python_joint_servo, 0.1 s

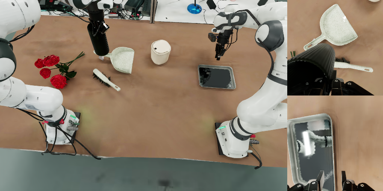R joints -3 38 7 -95 -5 105 -82, 548 -497 78, -46 -2 -89, 89 -2 -46, 37. L joints -2 -15 -26 -123 -6 108 10, 419 292 361, 1 1 -100, -57 -82 -1, 7. Camera -289 14 1030, 45 2 -89, 7 -100 1
right.servo_j([-0.051, 0.663, 0.118, -1.657, -0.093, 1.832, -1.437])
right.gripper.move(0.037)
left.servo_j([-0.041, -0.270, -0.460, -2.151, -0.099, 1.886, 0.179])
left.gripper.move(0.007)

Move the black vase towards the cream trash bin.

right.servo_j([-0.059, 0.685, 0.127, -1.613, -0.073, 1.791, -1.457])
left.servo_j([-0.060, -0.179, -0.514, -2.025, -0.076, 1.838, 0.106])
left.gripper.move(0.000)
